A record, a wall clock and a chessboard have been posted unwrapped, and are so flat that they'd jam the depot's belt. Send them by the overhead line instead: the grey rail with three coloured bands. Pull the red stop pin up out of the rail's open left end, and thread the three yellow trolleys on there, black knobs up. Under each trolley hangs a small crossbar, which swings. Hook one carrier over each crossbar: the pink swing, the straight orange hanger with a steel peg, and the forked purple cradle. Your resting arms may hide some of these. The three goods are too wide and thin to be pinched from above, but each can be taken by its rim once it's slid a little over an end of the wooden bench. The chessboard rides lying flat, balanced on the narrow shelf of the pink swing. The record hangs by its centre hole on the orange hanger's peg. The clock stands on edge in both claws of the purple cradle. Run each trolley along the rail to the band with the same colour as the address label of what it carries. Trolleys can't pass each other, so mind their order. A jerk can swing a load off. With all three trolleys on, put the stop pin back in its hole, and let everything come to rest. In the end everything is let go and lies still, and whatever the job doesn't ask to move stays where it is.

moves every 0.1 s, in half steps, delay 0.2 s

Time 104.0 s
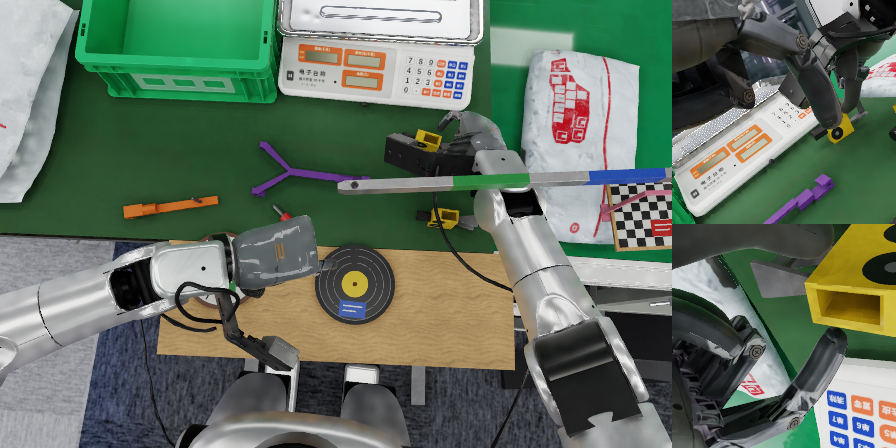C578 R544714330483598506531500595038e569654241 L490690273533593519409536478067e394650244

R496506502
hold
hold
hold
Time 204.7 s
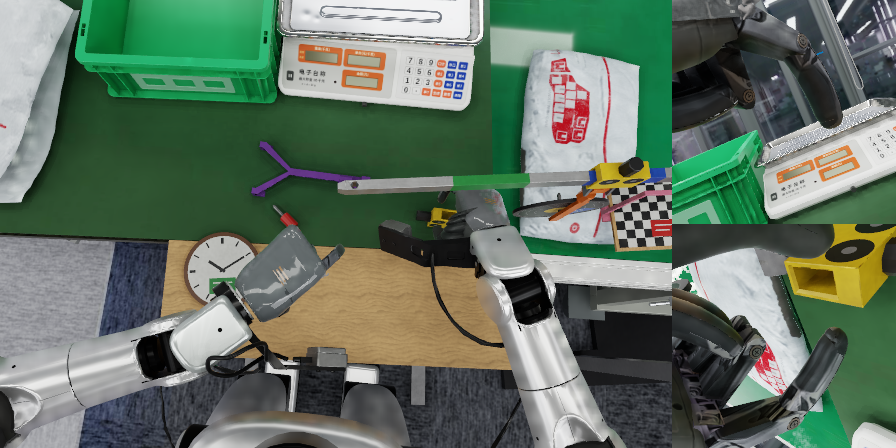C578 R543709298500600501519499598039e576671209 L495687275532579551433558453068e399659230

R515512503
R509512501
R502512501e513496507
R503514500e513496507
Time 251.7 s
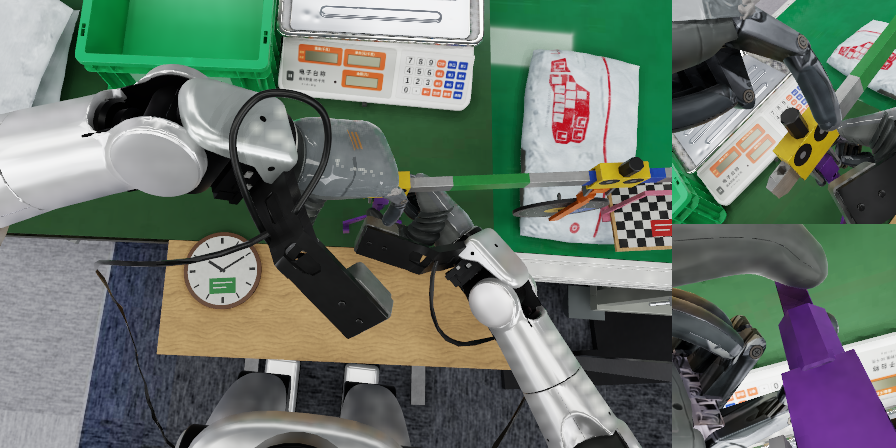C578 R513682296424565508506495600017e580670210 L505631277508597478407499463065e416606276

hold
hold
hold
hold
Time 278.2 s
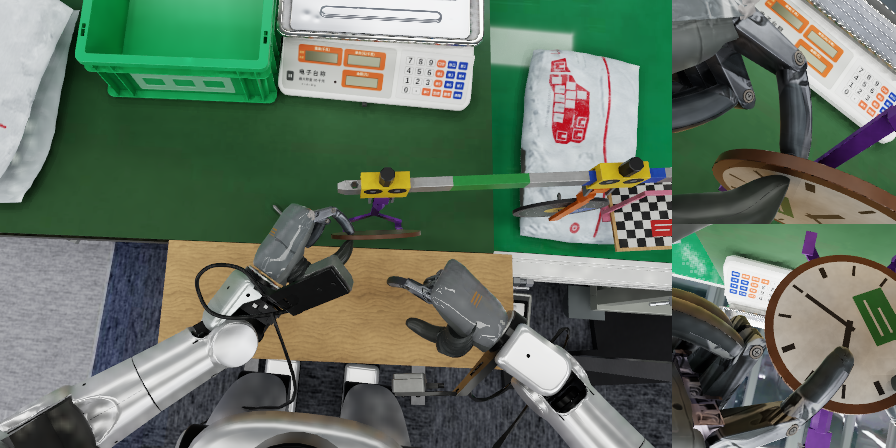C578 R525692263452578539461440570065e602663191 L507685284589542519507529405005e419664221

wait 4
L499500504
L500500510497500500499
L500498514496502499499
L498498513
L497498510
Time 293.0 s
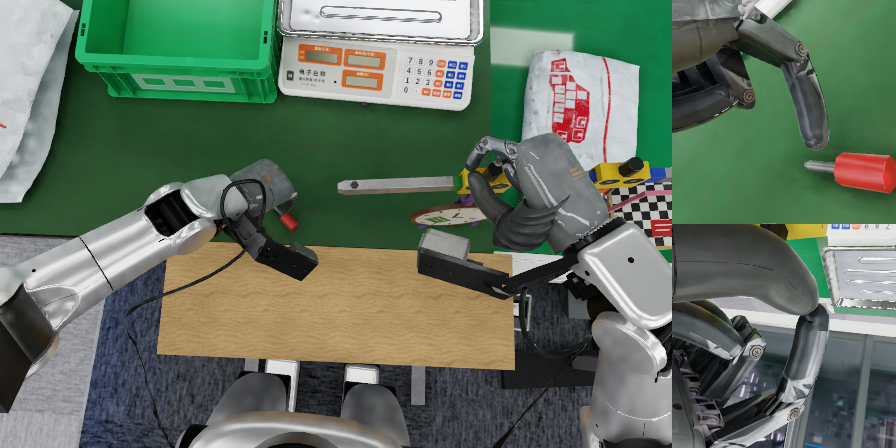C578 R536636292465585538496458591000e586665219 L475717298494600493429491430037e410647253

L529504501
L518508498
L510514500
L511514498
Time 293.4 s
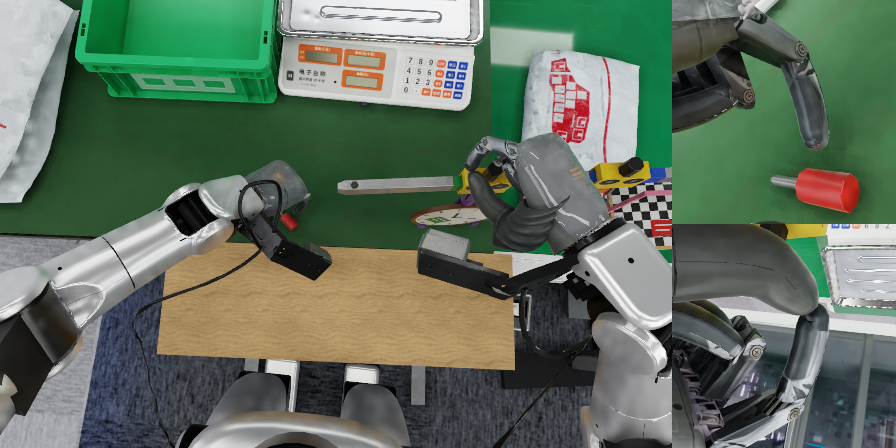C578 R536636292465585539496458590000e586665219 L480720298494600493429491430036e417647253

L510508497e517508490
L507506497e513508489
L506512492
L503512495
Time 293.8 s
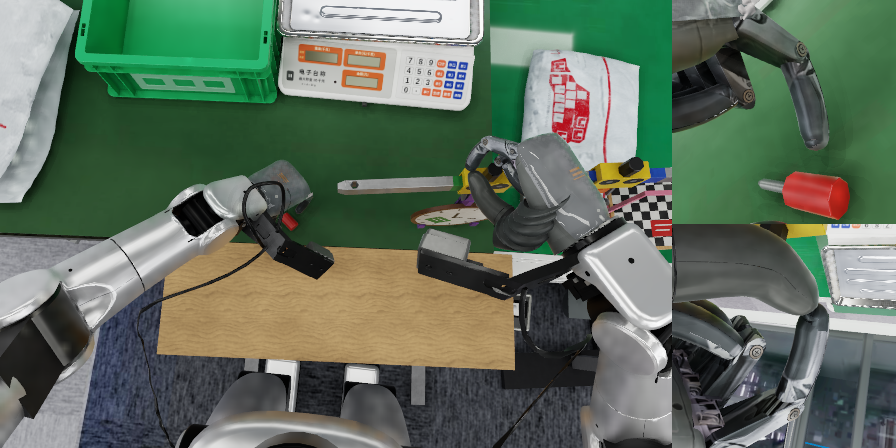C578 R536636292464585539496457590000e586665219 L481722299494600494429491430036e420648252

L504512498
L505512496
L505506496
L505500496
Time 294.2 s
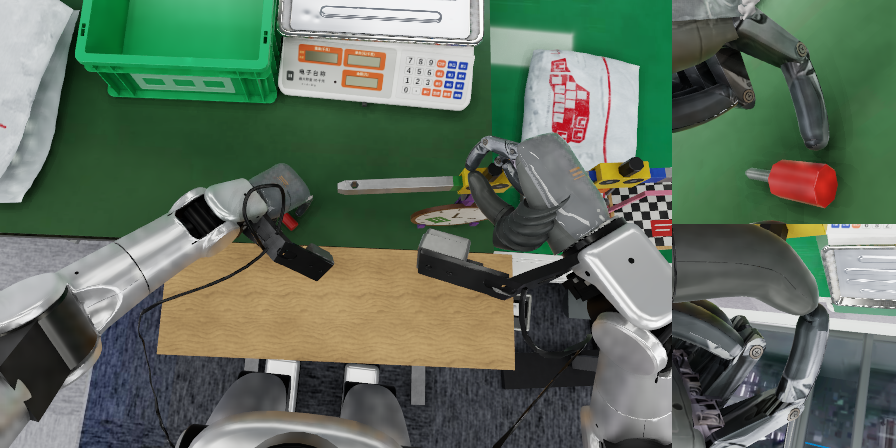C578 R536636292464585539496457590000e586665219 L481724298494600493429491430036e421649251

L505500496
L504500498
L504500498
L505500496
L505500496
L504500498
L504500498500502500467
L504500498500502500467
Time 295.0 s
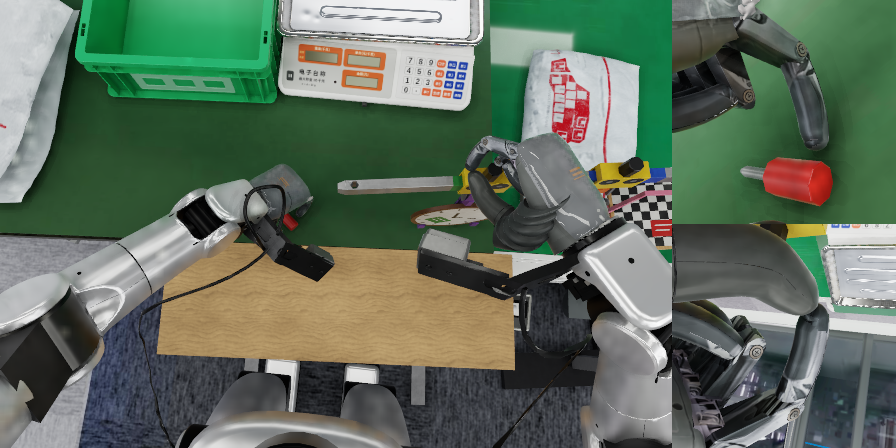C578 R536636292464585539497457590000e586665219 L481725298494600493429491430036e422649251

L503498500501502498488
L503498500501500498488
L500500500500500500488
hold
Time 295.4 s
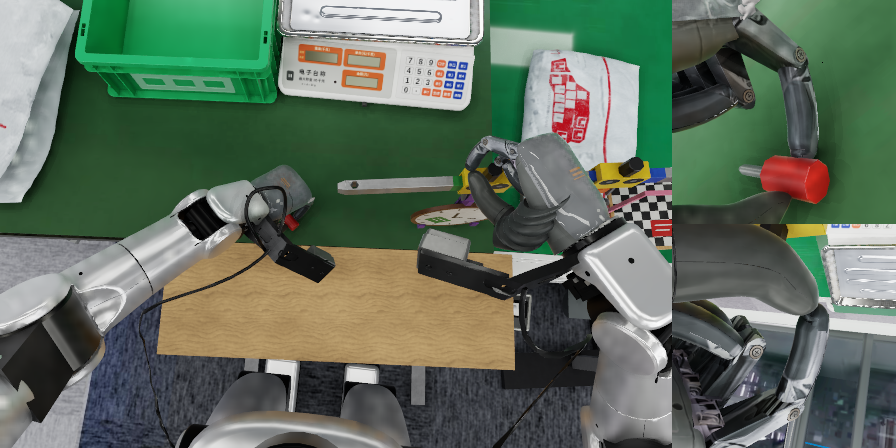C578 R536636292464585539497457590000e586665219 L482725298494600493428491431015e422649251

hold
L500476500
L500454500
L497444505
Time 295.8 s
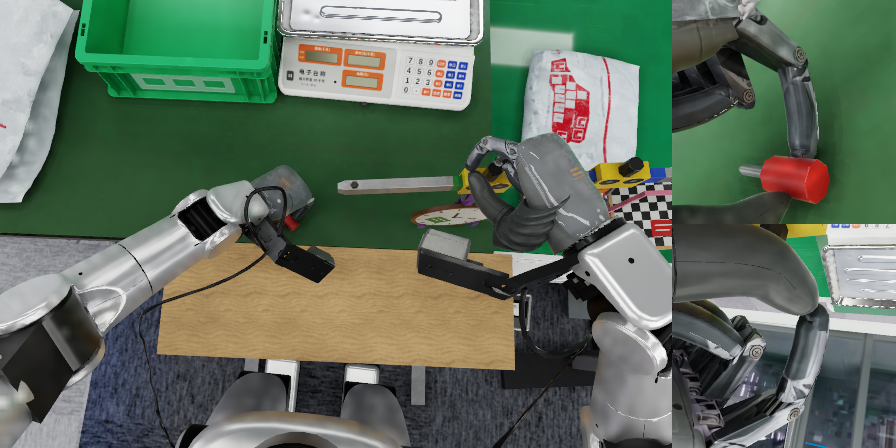C578 R536636292464585539497457590000e586665219 L482724298494600493428491431015e421649251

L494444505
L497466505
L497490505
hold
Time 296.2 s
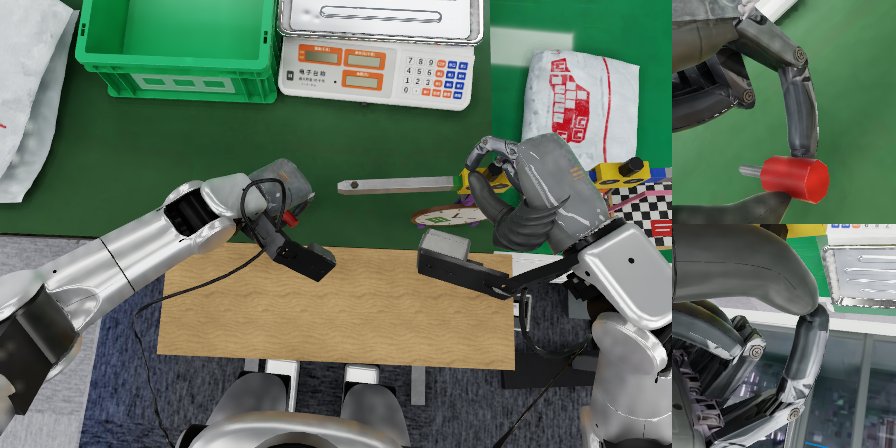C578 R536636292464585539497457590000e586665219 L482714297494600493428491431015e415648252

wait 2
L490472507495494487490
L485442511490490473490
L483458510491492481490
L486460502493492483490
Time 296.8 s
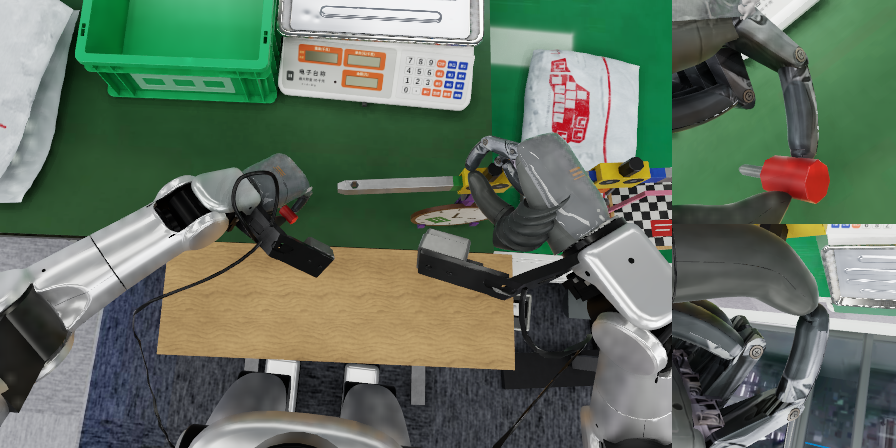C578 R536636292464585539497457590000e586665219 L482709299502600491430494429015e412648252

Re519492501 L497442498489490475490
Re523492502 L493452500492492480490
R503502502 L496454495493492483490
L504440491489490477490
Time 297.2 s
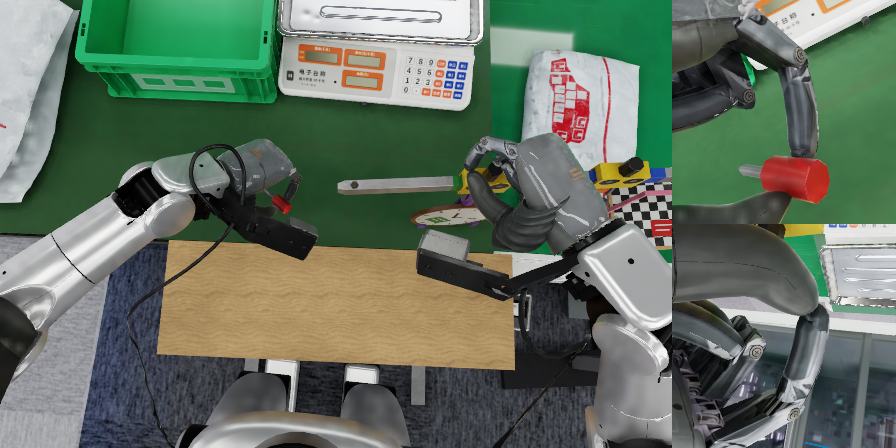C578 R536635292464585539497457590000e587665219 L480698300518597485434501425015e405648251

L503448492491492479490
L504450491492492480490
Re520492500 L508440489489492477490
Re522492501 L510444490491492479490
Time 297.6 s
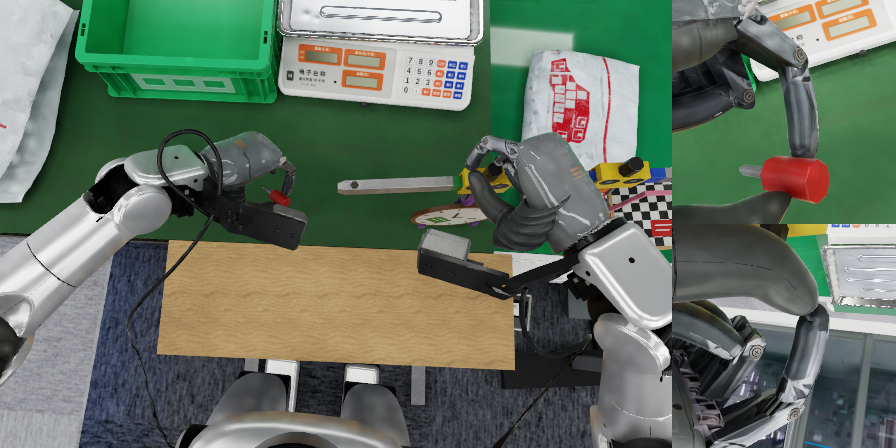C578 R536636292465585539496457590000e588664219 L481687299534592480439505421015e401649249

L513446489491492479490
L515440486489490477490
L515446489491492479490
L520446485492494477490
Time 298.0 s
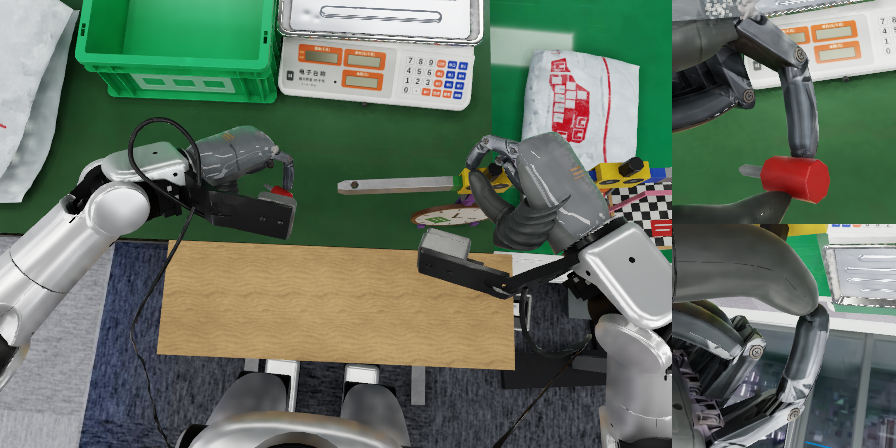C578 R536636292465585539496457590000e590663219 L483675297549584477446509416015e400651246

L524438487489490475490
L520448490491492479490
R520514482 L520456490492494480490
R540528465499502502500 L520452492489492477490
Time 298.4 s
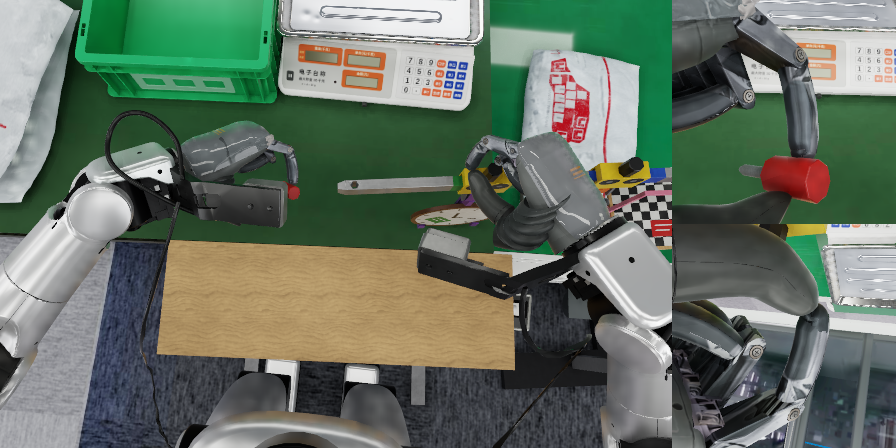C578 R536636292464585539496457590000e591663218 L486663295564573475453511413015e401653243

R547536458 L522452493489492477490
R546540457498504499514e552494417 L522456493490492476490
R549544456498504499509e551488411 L522456493490490476490
R547546458497502498505 L522460493489492477490
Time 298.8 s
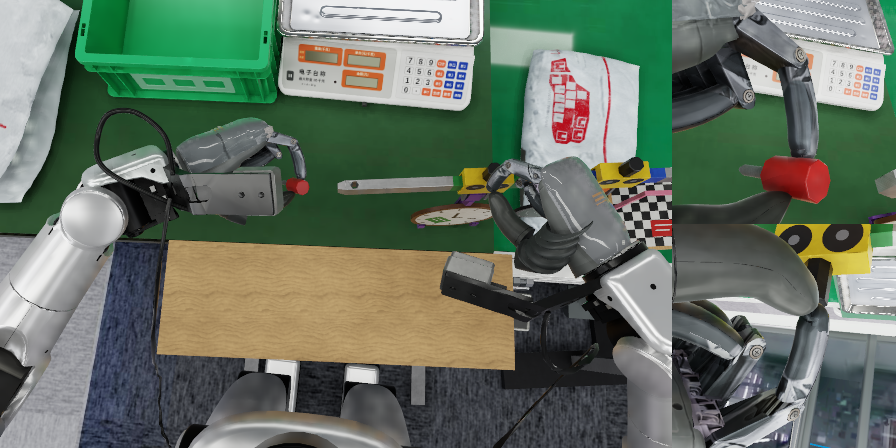C578 R543640286464584540498457590001e597663208 L490653294575561474459512409015e404655240

R547548462497502500516 L522462496490492476490
R547550462497502500516 L523466499490490476490
R546552467496504499509 L521470498489492477490
R545554468497504498521 L521474498489492477490e520508485
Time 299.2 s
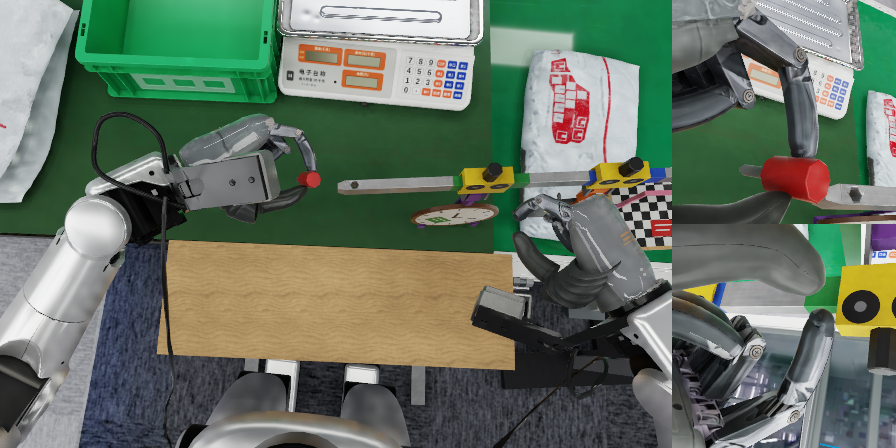C578 R552647279464584541500456590015e605661192 L494645294586546476468511406015e409658237

R545558471497504500521 L523476499489492475490e522508484
R544558473496502499512 L521480498489494477490
R543560474496504499525 L523488499489492477490
R541558477497504500524 L523492502489490475490
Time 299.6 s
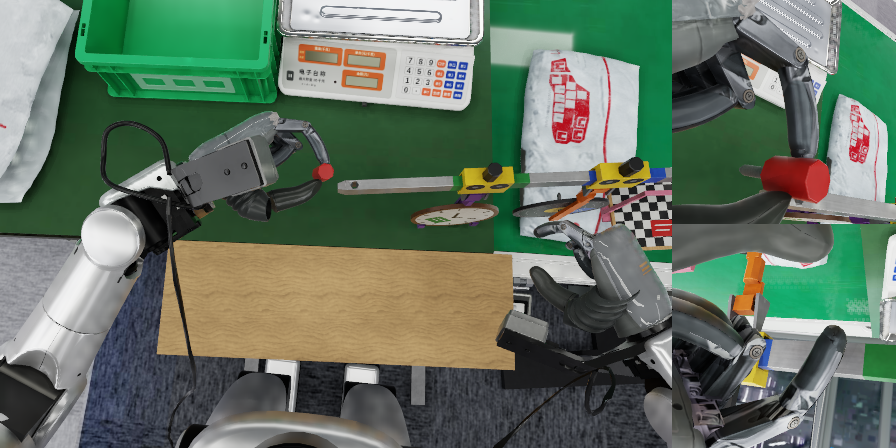C578 R561657274465584542502456590036e608657178 L498640294593530479475509404015e414660234

R535556478497504500512 L523496499489492477490
R522536486 L514498500492496487490
R518528486497502500510 L512500501495498489490
R519524487499502502510 L512502501494496488490
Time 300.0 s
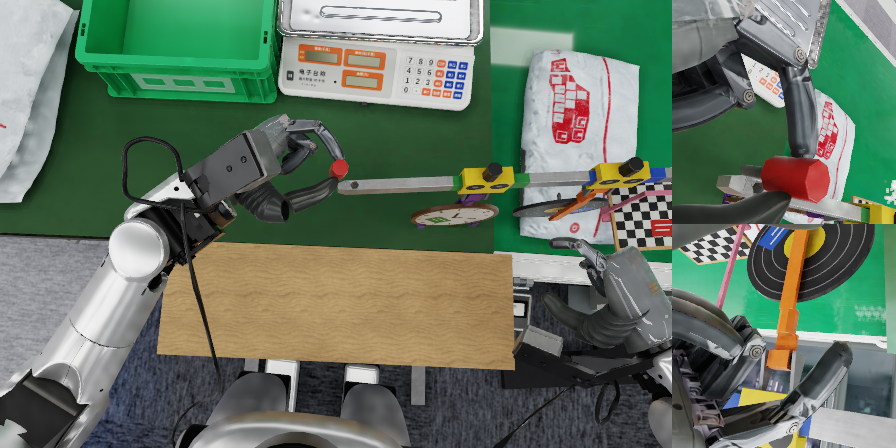C578 R569667270466584542504457590058e608654170 L502638294597514482481505402015e419661229

R518526486499502502506 L513504499494496488490
R513522489 L511504498494496491490e500500497
R507514493e500496493 L506502499e484498508
R506510495 L502504501500500497490
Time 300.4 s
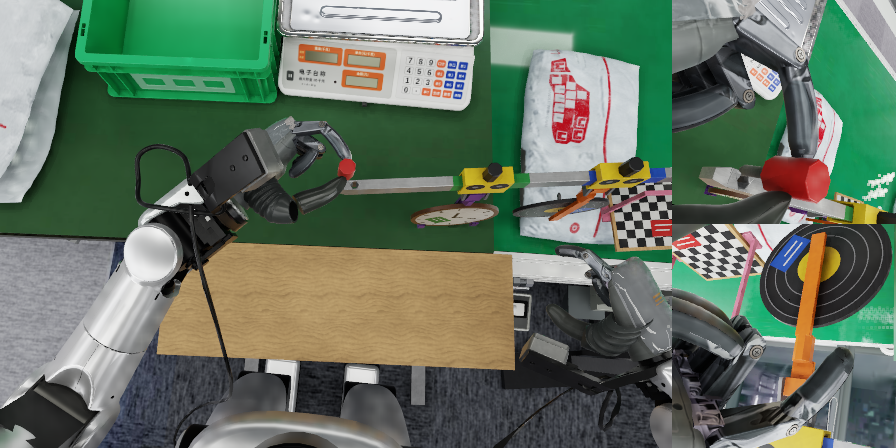C578 R572672268466584542505457590065e607654167 L504639294599506484484503401015e422662228

R506510492 L500502503501498496490
R506512492 L504502501
R507512493 L507502497498498496490
R508510496500502500500 L508502499496498495490
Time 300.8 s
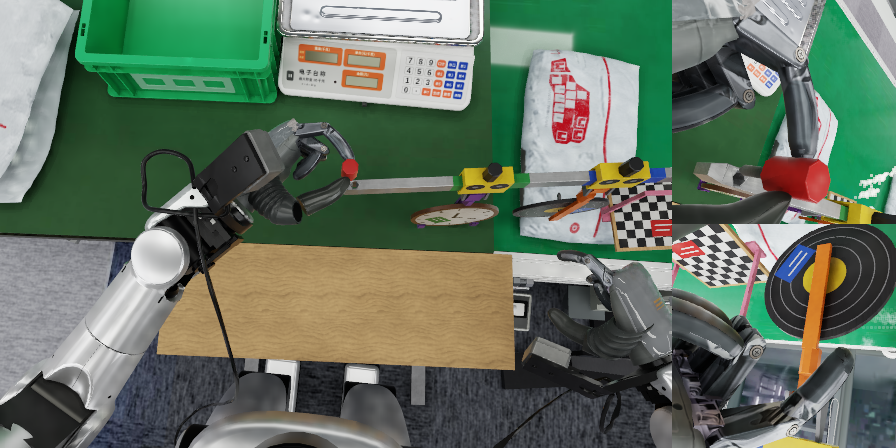C578 R574674266466584542506457590065e607653166 L504639294599504485485502401015e421662228

R506510495 L508502499496500495490e498500503
R503508495 L506500499e493498507
R502504497
hold
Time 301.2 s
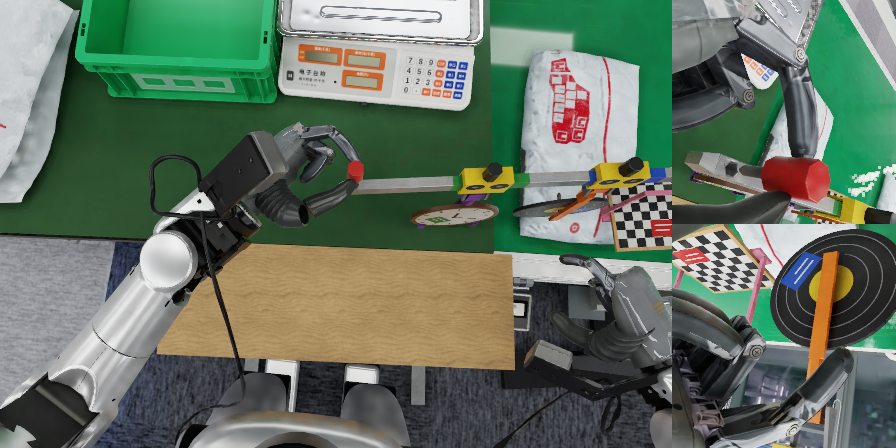C578 R575676266466584542506457590065e607653165 L506640294599501486486500401015e421662228

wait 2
L500504500501498498490
L501510498502498497490
L502514497
L502514497
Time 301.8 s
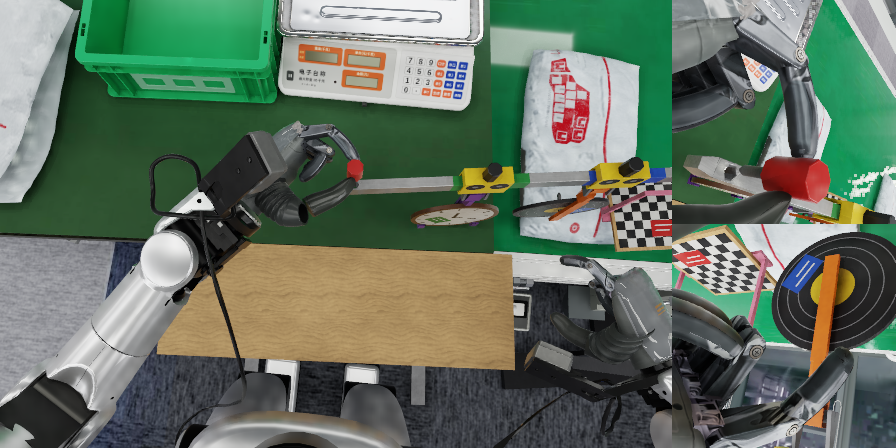C578 R575676265467584542506457590066e607653165 L506640294599500486486502401015e421662228

L501512498
L501512498e491498506
L501512498e488498506
L497512500
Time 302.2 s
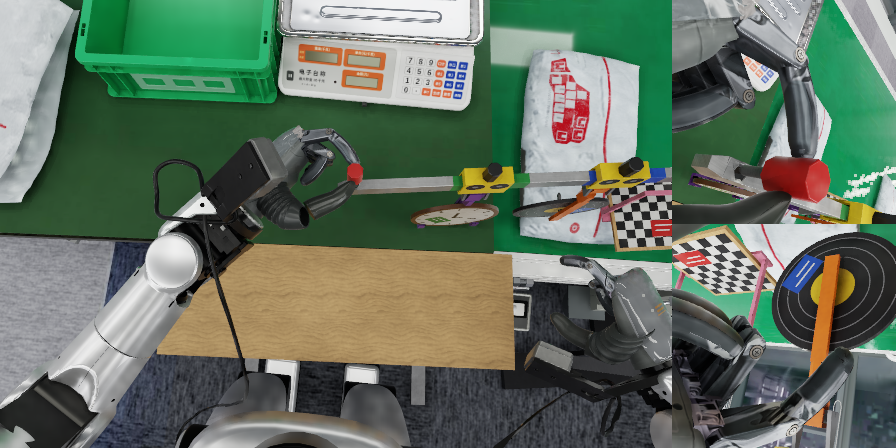C578 R575676265466584542506457590066e607653165 L506642294599499487487502401015e420662228

L499512502
L500514500
L500514500
L500514500
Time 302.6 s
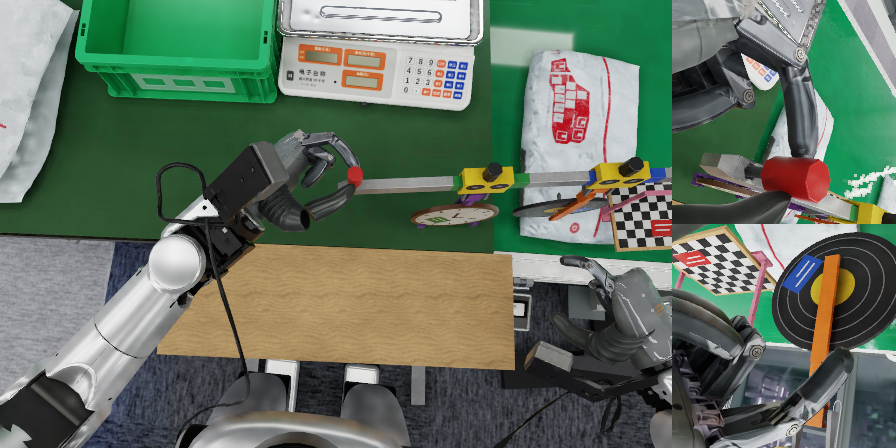C578 R575676265466584542506457590066e607653165 L506645294599499487487502401015e419662228

L500514500
L500512500
L500512500
L500510500
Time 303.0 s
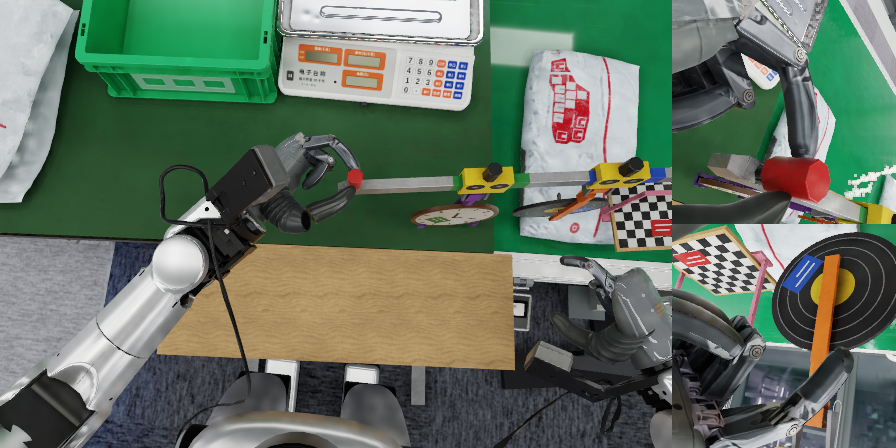C578 R575676265466584542506457590066e607653165 L506647294599499487487502401015e419662228

L500510500
L498508499
L500506500
hold
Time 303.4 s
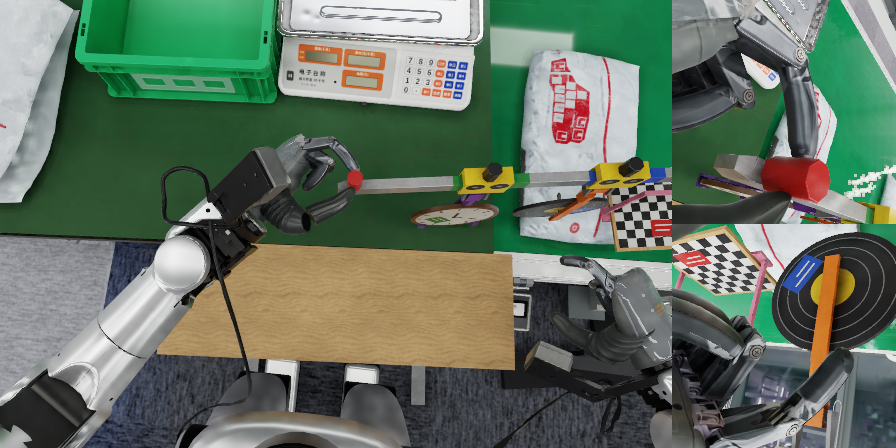C578 R575676265466584542506457590066e607653165 L506648294599499487487502401015e419662228

hold
hold
L500500500500500500514
L500500500500500500505
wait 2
